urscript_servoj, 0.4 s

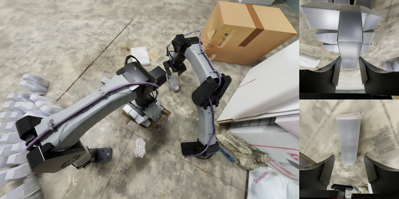R joints 11 146 144 -78 -1 -7, 486 -217 83, 18 5 -98, 31 -95 0, 80. L joints -52 116 114 -89 0 81, 259 37 172, 0 1 -100, -73 69 1, 48. Camera 96 -5 613, 37 -5 -93, -6 -100 3
servoj([0.1899, 2.5400, 2.5199, -1.3661, -0.0227, -0.1288]) # right
rq_move(20) # right
servoj([-0.9062, 2.0185, 1.9916, -1.5506, -0.0076, 1.4211]) # left
rq_move(113) # left

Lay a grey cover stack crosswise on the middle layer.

servoj([0.1899, 2.5428, 2.5307, -1.3674, -0.0227, -0.1288]) # right
rq_move(19) # right
servoj([-0.9180, 1.9968, 1.9354, -1.4959, -0.0196, 1.4019]) # left
rq_move(150) # left
